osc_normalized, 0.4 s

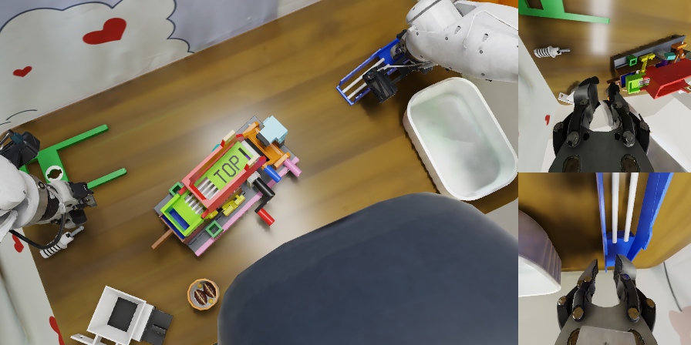R 471 -463 49, 18 -17 -97, 97 19 15, 29. L 418 243 201, 2 -24 -97, 12 -96 24, 16. Camera 179 25 1030, 20 -9 -98, -42 -91 0

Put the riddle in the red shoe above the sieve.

[0.016, -0.015, -0.065, 0.000, 0.000, 0.000, 0.51, 0.000, 0.000, 0.000, 0.000, 0.000, 0.000, 0.73]
